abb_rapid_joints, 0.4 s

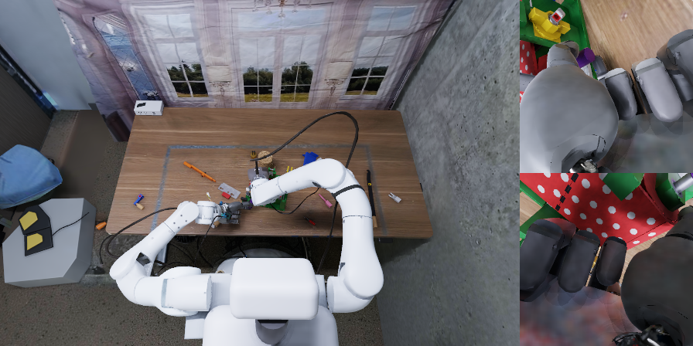R joints 43 -3 -128 -100 75 -56 -36, 524 55 68, -3 -9 -100, -98 21 1, 87, tips -80 -112 233, -78 -214 233, -26 -135 139, -12 -144 129, 5 -151 122. L joints 46 55 31 -119 -103 48 48, 424 68 57, 6 -96 -27, 0 27 -96, 22, tips -67 152 218, -66 182 217, -32 147 125, -13 153 117, 9 153 118. Camera -107 31 1335, 48 0 -88, 1 -100 1
T_ROB_R: MoveAbsJ [43.4,-3.2,-127.7,-100.2,74.9,-55.8,-35.8], vmax, fine, tool0;
T_ROB_R: g_MoveTo 87.1;
T_ROB_R: Set_thumb [-80.2,-112.4,233.4];
T_ROB_R: Set_index [-77.7,-214.3,233.1];
T_ROB_R: Set_middle [-26.0,-134.9,138.8];
T_ROB_R: Set_ring [-11.7,-143.5,128.8];
T_ROB_R: Set_little [5.4,-150.9,122.4];
T_ROB_L: MoveAbsJ [45.9,54.9,31.2,-119.2,-103.4,48.0,48.0], vmax, fine, tool0;
T_ROB_L: g_MoveTo 21.9;
T_ROB_L: Set_thumb [-67.3,152.2,217.5];
T_ROB_L: Set_index [-66.5,182.0,217.2];
T_ROB_L: Set_middle [-31.6,146.8,124.9];
T_ROB_L: Set_ring [-13.0,153.3,116.9];
T_ROB_L: Set_little [8.7,152.7,118.4];

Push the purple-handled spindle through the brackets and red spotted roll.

T_ROB_R: g_MoveTo 90.1;
T_ROB_R: Set_index [-77.3,-213.5,233.3];
T_ROB_R: Set_ring [-11.8,-143.6,128.7];
T_ROB_L: MoveAbsJ [47.7,57.3,31.1,-121.4,-103.9,46.2,47.5], vmax, fine, tool0;
T_ROB_L: g_MoveTo 22.6;
T_ROB_L: Set_thumb [-67.0,152.9,217.4];
T_ROB_L: Set_index [-66.2,181.4,217.1];
T_ROB_L: Set_middle [-31.6,146.9,124.8];
